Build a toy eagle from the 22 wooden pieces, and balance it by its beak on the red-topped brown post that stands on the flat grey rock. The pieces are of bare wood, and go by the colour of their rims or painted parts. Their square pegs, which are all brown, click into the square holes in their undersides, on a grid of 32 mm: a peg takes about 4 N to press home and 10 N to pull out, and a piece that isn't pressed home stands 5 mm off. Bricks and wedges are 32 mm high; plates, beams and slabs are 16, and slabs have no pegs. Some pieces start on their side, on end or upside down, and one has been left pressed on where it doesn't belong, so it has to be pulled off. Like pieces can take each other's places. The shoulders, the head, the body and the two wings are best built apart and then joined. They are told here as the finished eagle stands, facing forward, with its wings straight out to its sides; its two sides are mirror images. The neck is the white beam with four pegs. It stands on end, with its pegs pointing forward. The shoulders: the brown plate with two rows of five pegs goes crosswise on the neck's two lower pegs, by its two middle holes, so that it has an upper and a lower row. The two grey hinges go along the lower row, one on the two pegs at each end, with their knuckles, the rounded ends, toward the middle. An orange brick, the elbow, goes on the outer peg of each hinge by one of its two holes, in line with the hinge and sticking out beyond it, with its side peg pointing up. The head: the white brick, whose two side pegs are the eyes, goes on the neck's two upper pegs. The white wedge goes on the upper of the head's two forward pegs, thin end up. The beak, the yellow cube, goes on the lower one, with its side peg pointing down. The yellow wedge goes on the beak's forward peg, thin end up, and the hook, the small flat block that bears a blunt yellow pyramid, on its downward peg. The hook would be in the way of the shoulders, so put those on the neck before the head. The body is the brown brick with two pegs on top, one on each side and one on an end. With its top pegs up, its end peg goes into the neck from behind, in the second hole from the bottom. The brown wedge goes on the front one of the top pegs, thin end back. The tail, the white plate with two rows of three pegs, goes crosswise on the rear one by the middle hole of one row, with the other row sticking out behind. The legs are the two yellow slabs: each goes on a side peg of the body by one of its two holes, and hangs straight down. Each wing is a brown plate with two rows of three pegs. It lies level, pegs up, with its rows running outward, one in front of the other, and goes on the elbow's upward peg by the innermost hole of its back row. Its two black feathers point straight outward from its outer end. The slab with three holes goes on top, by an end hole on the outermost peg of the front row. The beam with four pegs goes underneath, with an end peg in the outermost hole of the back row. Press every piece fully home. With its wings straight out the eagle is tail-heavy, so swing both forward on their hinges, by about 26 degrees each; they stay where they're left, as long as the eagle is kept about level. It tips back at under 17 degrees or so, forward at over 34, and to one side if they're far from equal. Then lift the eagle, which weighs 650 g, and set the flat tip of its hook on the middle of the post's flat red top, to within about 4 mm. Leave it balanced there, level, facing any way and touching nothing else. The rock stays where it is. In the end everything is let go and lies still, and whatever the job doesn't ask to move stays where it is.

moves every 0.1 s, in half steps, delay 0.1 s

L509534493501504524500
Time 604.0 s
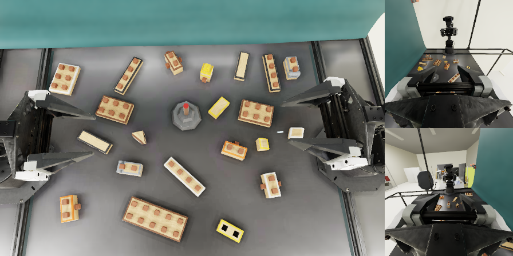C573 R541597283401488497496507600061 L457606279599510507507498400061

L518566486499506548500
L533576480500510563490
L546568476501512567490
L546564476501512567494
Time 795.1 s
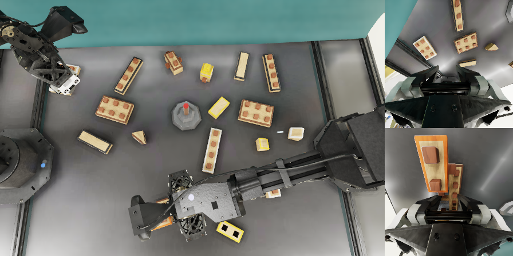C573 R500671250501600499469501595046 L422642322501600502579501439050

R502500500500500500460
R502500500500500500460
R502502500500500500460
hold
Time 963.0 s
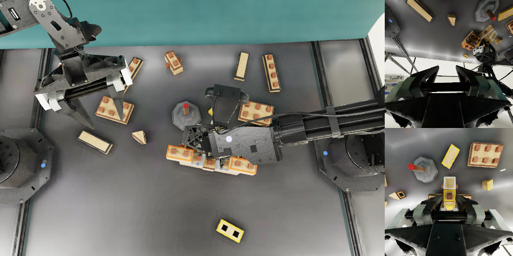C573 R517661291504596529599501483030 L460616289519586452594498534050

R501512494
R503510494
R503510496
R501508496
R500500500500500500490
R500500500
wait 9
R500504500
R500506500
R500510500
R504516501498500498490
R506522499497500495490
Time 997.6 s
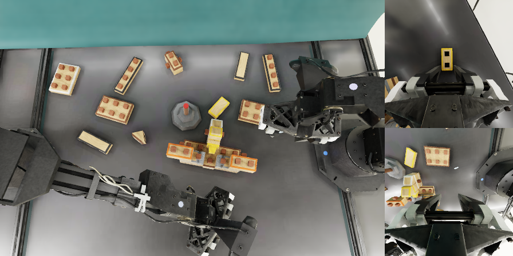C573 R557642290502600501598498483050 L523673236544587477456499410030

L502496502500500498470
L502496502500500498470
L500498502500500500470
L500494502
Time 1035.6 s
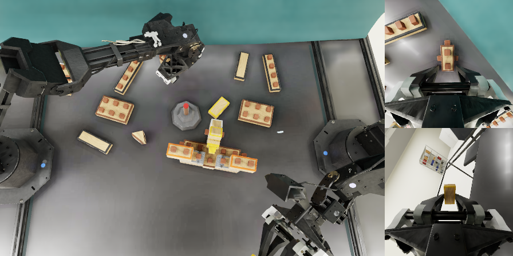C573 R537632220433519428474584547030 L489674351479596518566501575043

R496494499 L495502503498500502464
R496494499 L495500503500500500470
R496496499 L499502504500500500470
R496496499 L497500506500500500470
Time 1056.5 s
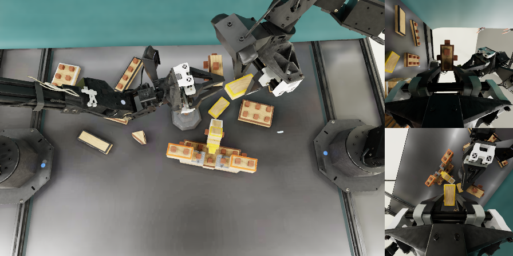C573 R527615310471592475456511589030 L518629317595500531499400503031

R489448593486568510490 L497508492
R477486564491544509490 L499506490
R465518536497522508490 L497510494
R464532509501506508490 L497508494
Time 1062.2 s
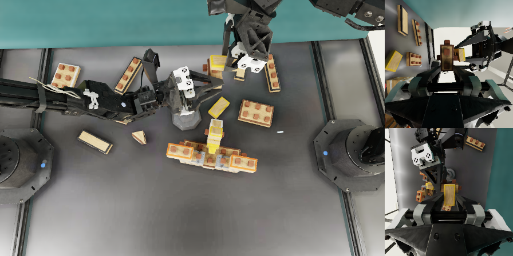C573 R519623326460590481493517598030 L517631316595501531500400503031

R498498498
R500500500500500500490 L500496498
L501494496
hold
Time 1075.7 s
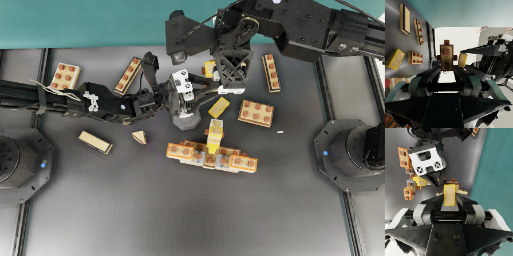C573 R517622322489598515493484598030 L517632315595502531501400503031

R502506502
R500506502
R500504502
R500502502
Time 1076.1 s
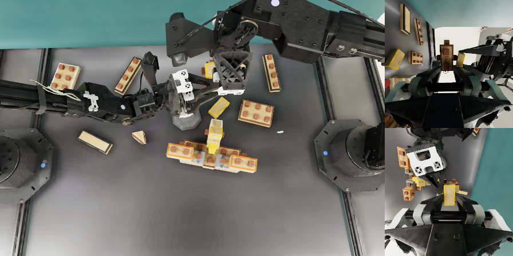C573 R517623322489598515492484598030 L517632315595502531501400503031

R500500500500500500490
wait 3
R501502508500502502490
R502506516499504504490
R503504523501506504490
R505504523
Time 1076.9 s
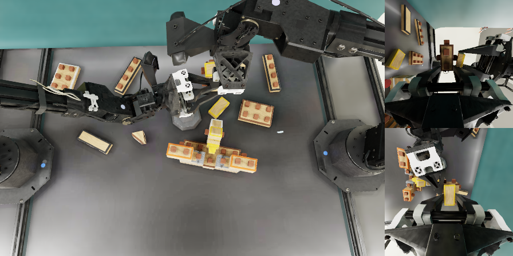C573 R517623322488598515493484598030 L517632316595502532501400504030

R505502519 L503498496
R511504520 L503500492
R514504518 L503500492
R516502516 L503500492
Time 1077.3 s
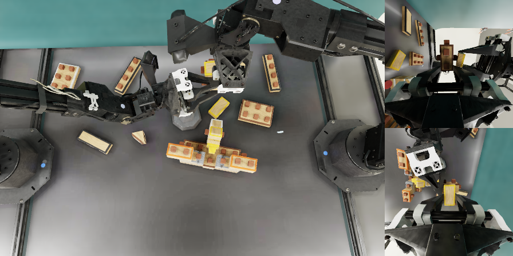C573 R516624323487598515493484598030 L517632316595502532501400504030

R518504517501504496490 L503500492
R516502512 L503500492
R516502514 L503496494
R514504514498504500490 L503498496
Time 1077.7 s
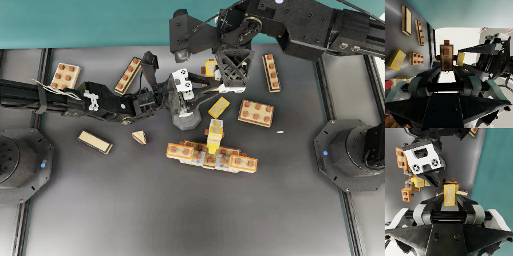C573 R517624323487598515494484599030 L517632316595502532501400504030

R512504514495504503490 L503500494
R512502514493504507490 L503498496
R512506514491506509490 L503498496
R512504516488506511490 L503500496
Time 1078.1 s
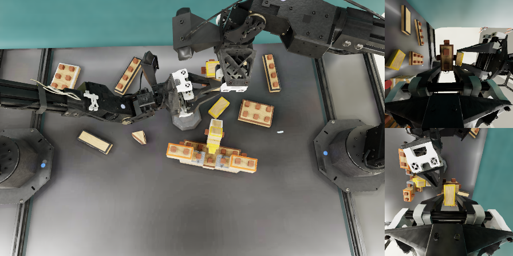C573 R518624323484598511494488599030 L517632316595502531501400503031

R512506516486506512490 L503500496
R512506516488506513490
R512506516488504511490
R510504514488504511490 L503502496
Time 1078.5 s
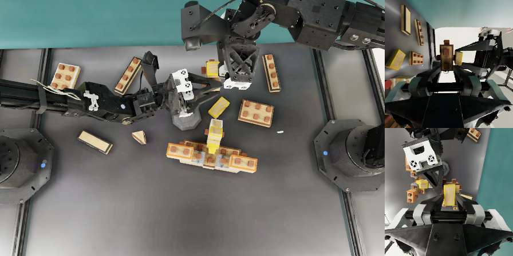C573 R518625323475597502495497600030 L517632316595502531501400503031

R509504511491504507490
R507504507493504505490 L503500496
R505502505
R504504503498500502490 L503498496
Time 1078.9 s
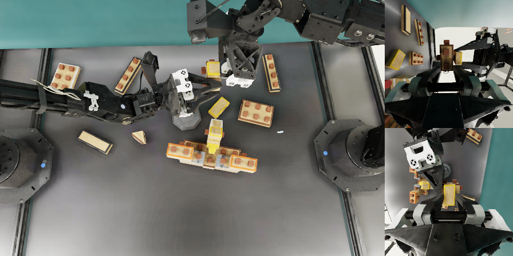C573 R518626323472596498496501600030 L517632316595502531501400503030

R504502503 L503498496
R501500504 L503500496
R503500505
R503500505
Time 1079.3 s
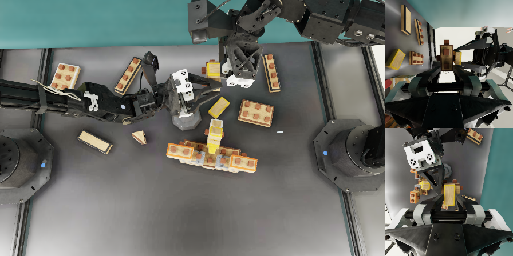C573 R518626323471596497496502600030 L517632316595502531501400504031

R500500500 L502496500
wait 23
R500504502
hold
hold
hold
hold
R498502500
R500506500
R500512500 L500494500
R500516498501498496490 L500488498502500498490
R503516496 L503486496
R503522496499498494490 L502476498503500494490
R501522494499498494490 L502472500503500492490
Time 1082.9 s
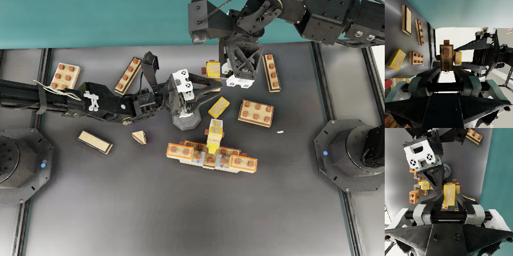C573 R518626323471596498496501600030 L517632316595503532502400504031

R503526494499498492490 L502470498503502492490
R503522494495500491490 L503472496503502492490
R505520497491500491490 L503470496503502492490
R502522498495500489490 L503466496505500493490
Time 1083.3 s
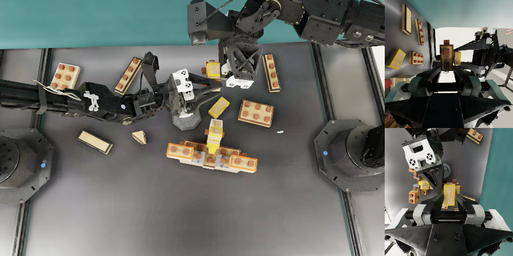C573 R518627323472596498496501600030 L517632316595503531501400504031

R503522496502500488490 L502466500503500492490
R505524497505500493490 L502462500503500490490
R505524497508498499490 L502464500503500490490
R506528499502498502490 L502456500504500488490
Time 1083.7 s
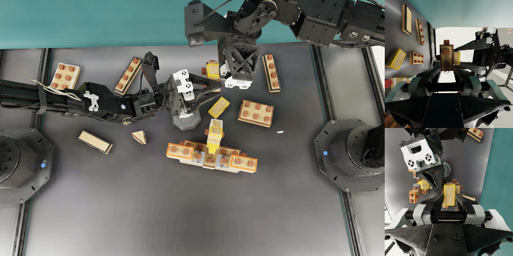C573 R518627323473596500496499600030 L517633316595503531502400504031

R506530497494498503490 L502454500504500488490
R506530499490498497490 L502452500504500488490
R504528499491500491490 L502448500504500486490
R506534497494500487490 L502444498504502484490
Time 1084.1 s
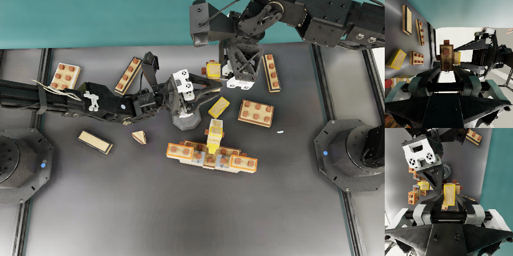C573 R518627323470595498496500600030 L517633316595503531502400504031

R509538495496498485490 L502438498504500484490
R509536495498498486490 L502436500504500484490
R500500500500500500490 L500500500500500500490
R500500500
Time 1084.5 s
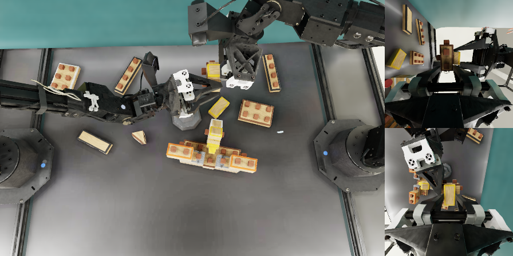C573 R518627323472596498496501600030 L517633316595503531502400504031

L500494500
R500506500
R500500500 L500500502
R496494499502500502490 L498504500500500500490
R498496502 L500502502
R498494502 L498508502500500502490
R498490500502500502490 L498510500500500502490
R496486499501500504490 L498518500499500504490
R494486499501498506490 L498520500499500506490
R496480501503500506490 L498520500497500506490
R496478501503500506490 L496526499497500508490
R494472501503500508490 L498528498497500508490
R494472503503500508490 L496532499497500508490
R494470501505500511490 L496534499497500508490
R492466499505500511490 L496538499497500510490
R492464501505498511490 L494544497496500512490
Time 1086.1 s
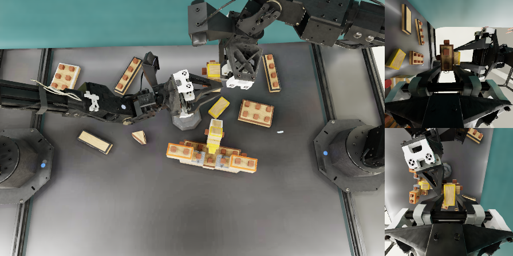C573 R518627323472596498496501600030 L517632316595503531502400504031

R490464501504500513490 L494546499496500512490
R490460499504498513490 L494552497494500513490
R500500500500500500490 L500500500500500500490
R500500500 L500500500
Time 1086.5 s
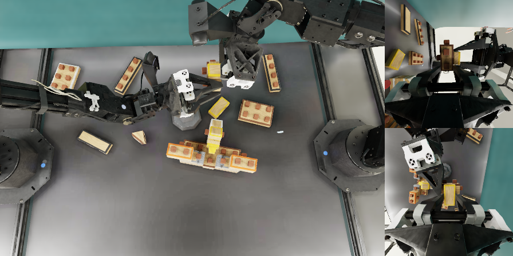C573 R518627323472596498496501600030 L517632316595502531501400503031

L498508500
L498508500
R498496500500500502514 L498508502
R500498500500500500513 L500508498
R498498500500500500511 L498508500
R498496500 L495514503
L495516507
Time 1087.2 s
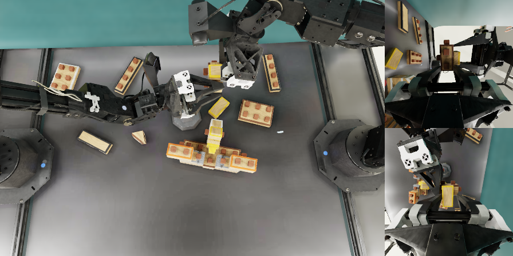C573 R518627323472596499496500600042 L518631315595501530500400503031

L494512511
R504470499 L495516509
R512444498 L495516509
R516406500500496502500 L495514509
R520376503504494503500 L493516507
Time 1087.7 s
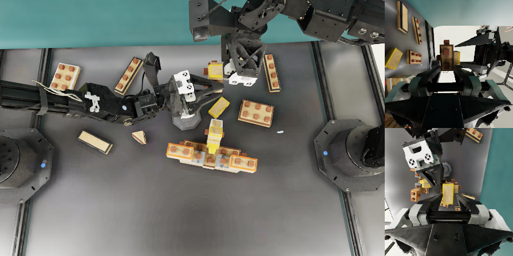C573 R519622323473596498496501600042 L518631314595501530500400503031

R503454494509472493509 L473508506
R487542488512450485509 L450500499
R485558488508460487505 L404488493497496504490
R492538487503480492500 L372484489497496506490
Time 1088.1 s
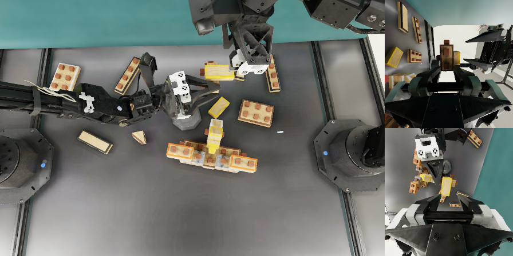C573 R519618324479598498476496597050 L512629312596501529500400502031

R495514489500494498500 L355490484495496505490
R497508492 L349502485495494505490
R499504490 L359516485495494505490
R499508490 L371532482495496507490
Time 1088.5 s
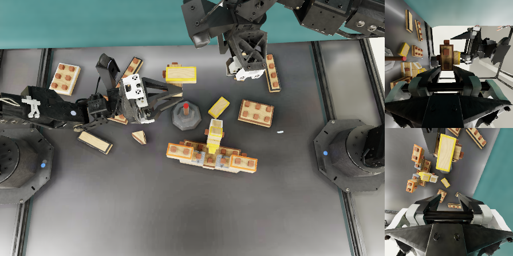C573 R519619324479598499475496597050 L492623307596499529499400502031

R496556481503472490500 L416552493495496507490
R491606475506448483500 L454564498497496508490
R494638467507434477500 L477566503495494509490
R501644462507430475500 L486566502494494511490
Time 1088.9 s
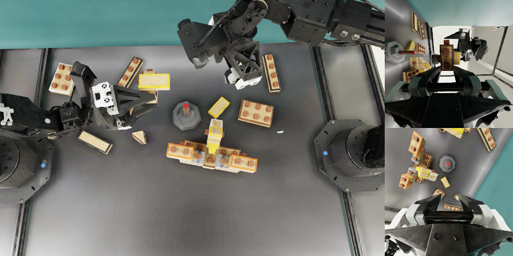C573 R518630322485599498457495590050 L481626304596498529497400502031

R511634465505438478500 L486562498496496512490
R515628466503444480500 L488556498496498512490
R513606480502464488500 L486550500496498512490
R511590491501482494500 L486546502496496512490
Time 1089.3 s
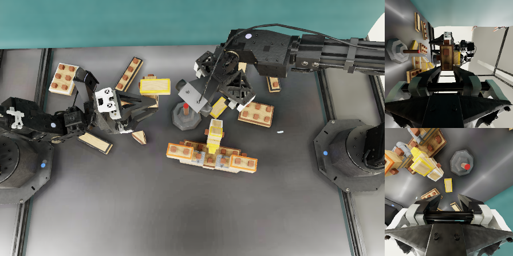C573 R520655318498600499426500568050 L481630303596498530497400502031

R512566500499494496500 L485542504496496512490
R509550505 L485542504496496512490
R511536506 L485540506496496512490
R511528506 L485538504496498512490
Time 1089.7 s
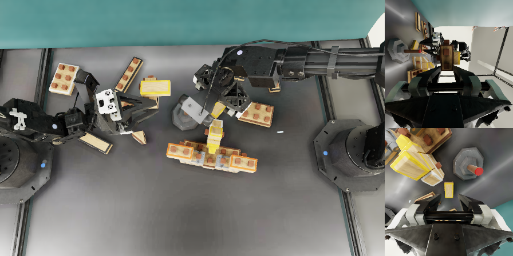C573 R520664318499600499425500566050 L481630303595498530497400502031

R512522504 L485540504496498512490
R508516501 L485536508497496510490
R508510499 L485536508496496512490
R508508497 L485538506494496511490
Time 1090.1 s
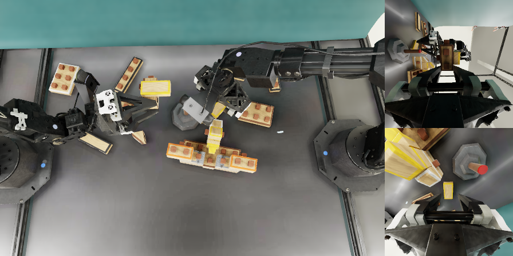C573 R520667319499600499425500566050 L481630303595497530497400502031

R509508493 L485538508494496511490
R509504495 L485536506496496512490
R509506495 L485536508496496512490
R506502497 L485536506496498512490
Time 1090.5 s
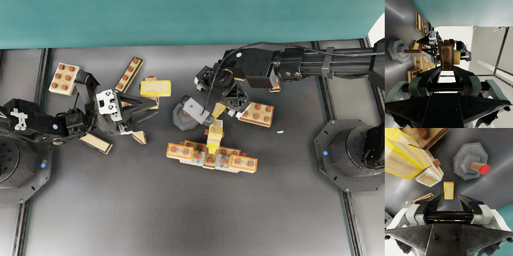C573 R521667319499600499425500566050 L481630303595498530497400502031

L485538506496498512490
L485536506496496512490
L483536508494496511490
L485536508494496511490
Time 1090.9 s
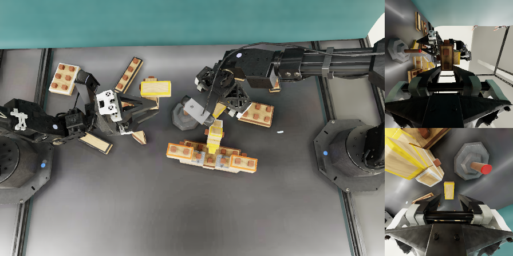C573 R521667319499600499424501565050 L481630303596498530497400502031

L485536508495496509490
L483536508494496511490
L485536508495496509490
L485536508494496511490
L485536506496496512490
L485538508494496511490
L485536508494496511490
L483536506496498512490
L485536508495496509490
L485534508497496510490
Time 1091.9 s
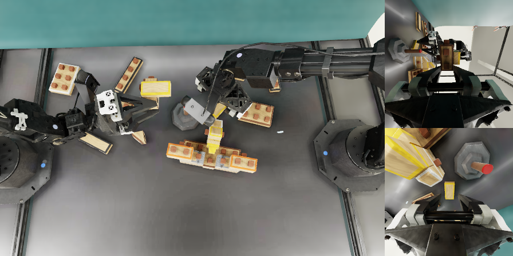C573 R521667319500600498424501565050 L481631303596498529497400502031

L485536508494496511490
L483536508494496511490
L485536508494496511490
L485534508495496509490
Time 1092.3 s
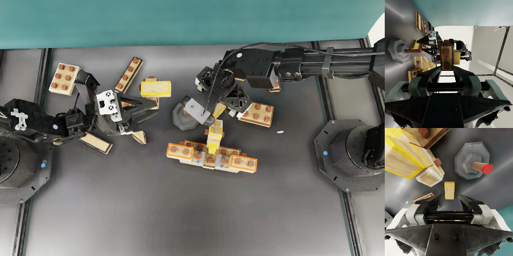C573 R522667319500600498424501565050 L481631303596498529497400502031

L485532508497496510490
R502512502 L485532506497498510490
R506526503 L485532508495496509490
R503528506 L485534508495496509490
R501530504 L485536508494496511490
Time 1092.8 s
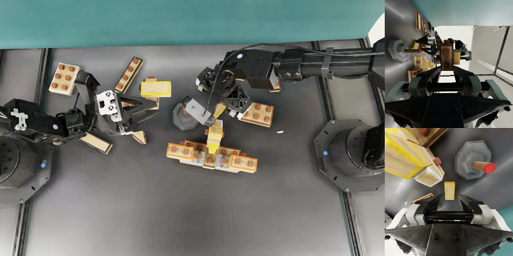C573 R522669319499600498424500565050 L481631303596498529497400502031

R502526500 L485536508494496511490
R502522498 L485536510494496511490
R500516498 L485532510495496509490
R502514500 L483534508495496509490
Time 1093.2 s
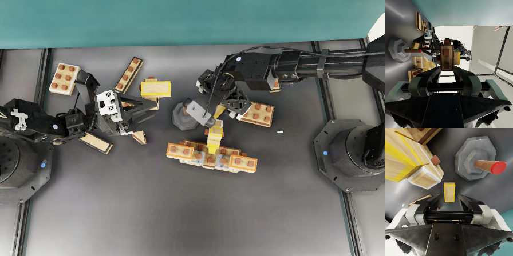C573 R522672320499600498425500566050 L481631303596498529497400502031

R500510500 L485534510495496509490
R500510500 L485536508494496511490
R502508500 L483538510494494511490
R500506500 L483536510494496511490
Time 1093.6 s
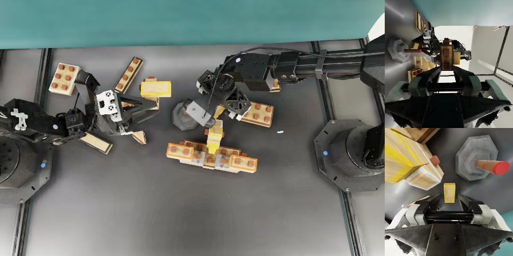C573 R522673320499600498424500566050 L481631303596498529497400502031

R502508500 L485534508497496510490
R498504502 L483536508494496511490
R498504500 L485536510494496511490
R500504500 L485536508496496512490
R500506498 L485534510497496510490
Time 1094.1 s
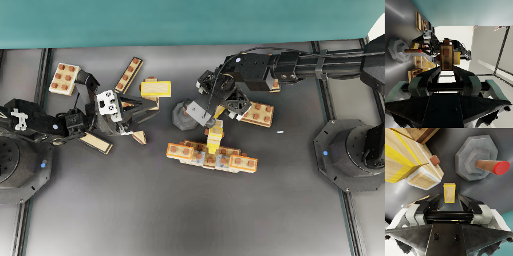C573 R522673320499600498424500566050 L481631303596498529497400502031

R498506498 L483534510495496509490
R500504500 L483534508497496510490
R498506498 L485536508494496511490
R500506500 L483536510494496511490
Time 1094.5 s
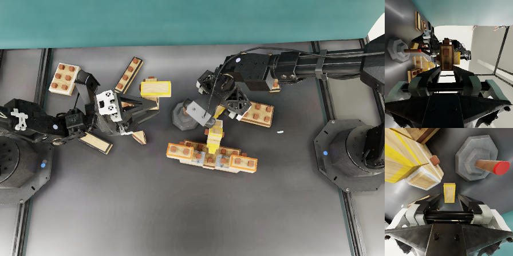C573 R522673320499600498424500566050 L481631303596498529497400502031

R500504498 L483538510494496511490
R500504500 L483536510494496511490
R502506498 L484536512494494511490
R502506500 L484536512494494511490
L483532510497496510490
R500506500 L483534508497496510490
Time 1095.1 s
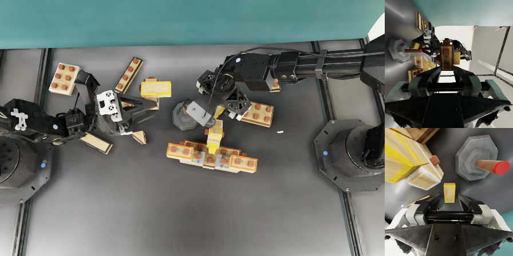C573 R522673320499600498424500566050 L481631303596498529497400502031

R500506500 L483534508496496512490
R500504500 L483536510494496511490
R502508498 L485536510495496509490
R498504498 L485532508497496510490
R500506500 L483534508495496509490
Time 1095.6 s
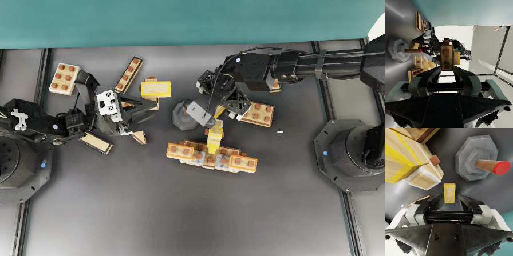C573 R522673320499600498424501566050 L481631303596498529497400502031

R500504498 L485534508495496509490
R500506500 L485536510496496512490
R500504500 L485536510494496511490
L483538510494496511490
R502512498 L485536510496494512490
R500514500 L485536510494496511490
R500514498 L485534508495496509490
R500510500 L485536508494496511490
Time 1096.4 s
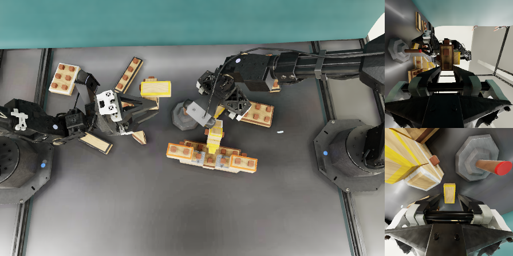C573 R522674320499600499424500566050 L481631303596498529497400502031

R502508500500500498460 L484536512494494511490
R502506500500500498460 L483536510494496511490
R502506502500500498464 L485536508497496510490
R500506500500500498471 L483534508497496510490
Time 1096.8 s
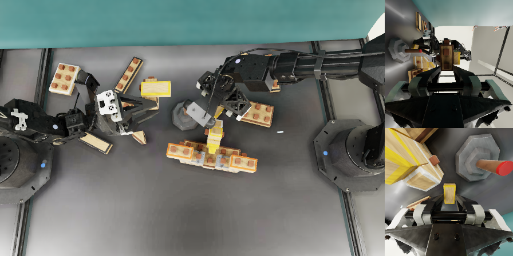C573 R522674320499600499424500566030 L481631303596498529497400502031

R500508498500500498471 L483534508497496510490
R498506500500500500471 L485536508494496511490
R500506500 L485536508494496511490
R500506500 L485536508494496511490
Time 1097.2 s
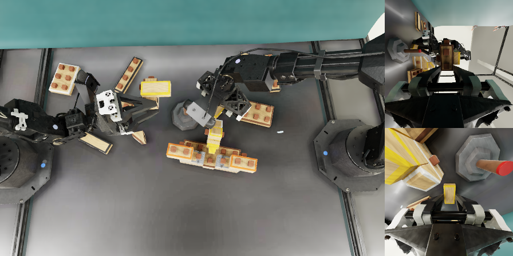C573 R522674320499600499424500566030 L481631303596498529497400502031

R500508498 L485534510497496510490
R500508498 L485534510496496512490
R500506500 L483536510494496511490
R500506500 L485536510494496511490
R500506498 L483534510497496510490
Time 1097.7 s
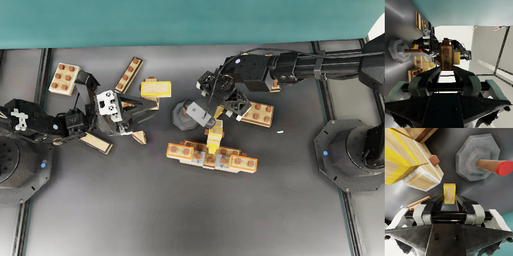C573 R522674320499600499424500566030 L481631303596498529497400502031

R500506498 L485532508497496510490
R498506500 L485534510497496510490
R502506498 L483536508494496511490
R500508498 L483536510494496511490
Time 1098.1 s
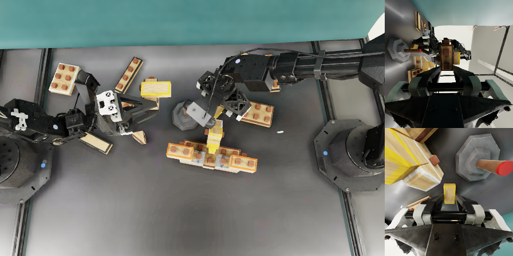C573 R522674320499600499424500566030 L481631303596498529497400502031

R500506500 L485536510494496511490
R500506500 L482534512495494509490
R498506500 L485536508494496511490
R500506500 L483534510495494509490
R502508500 L485534510497496510490
R502506500 L485534510496496512490
